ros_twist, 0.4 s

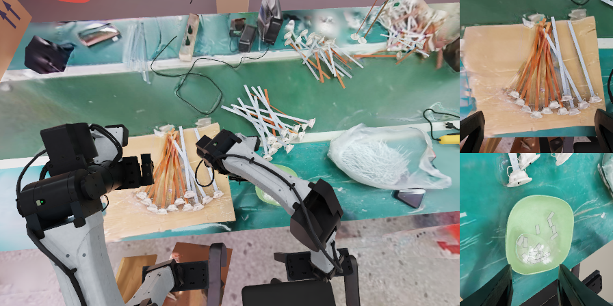R 283 -56 133, 10 -52 -85, -21 -84 50, 41. L 269 272 307, 48 0 -88, 1 -100 1, 98. Camera 72 43 829, 38 -2 -93, -8 -100 -1

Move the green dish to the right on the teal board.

right_twist: {linear: {x: 0.005, y: 0.051, z: -0.091}, angular: {x: -0.15, y: 0.07, z: -0.11}}
right_gripper: {position: 0.032}
left_twist: {linear: {x: 0.000, y: 0.000, z: 0.000}, angular: {x: 0.00, y: 0.00, z: 0.00}}
left_gripper: {position: 0.098}
